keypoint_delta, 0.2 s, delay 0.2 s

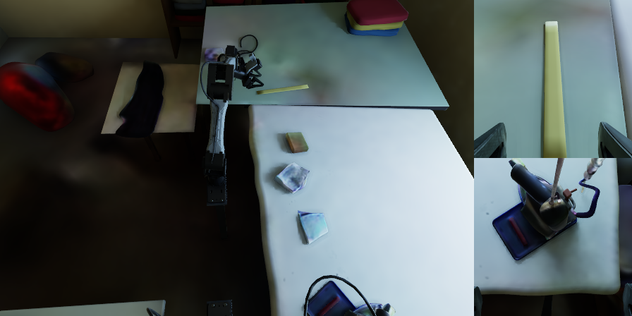R 224 648 -84, 48 87 5, 9 1 -100, 98. L 113 891 998, 88 46 12, 13 2 -99, 64. Camera 967, 0 85 52, 100 0 0

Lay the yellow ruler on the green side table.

R500500500 L500505500501499493500501502
